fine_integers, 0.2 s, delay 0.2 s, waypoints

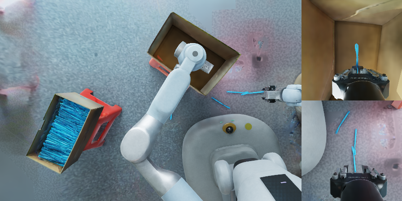R 280 -241 162, -3 9 -100, 98 -18 -5, 41. L 551 164 429, 8 -3 -100, -72 69 -8, 6. Camera 478 250 1515, -9 11 -99, -19 -98 -10
28043,-24139,16192,-23418,-19539,-473,4102,55132,16401,42865,-12195,28314,-885,553

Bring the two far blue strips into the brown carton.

27593,-24253,14693,-23365,-19545,-487,4168,54662,17045,40439,-12172,28554,-603,0
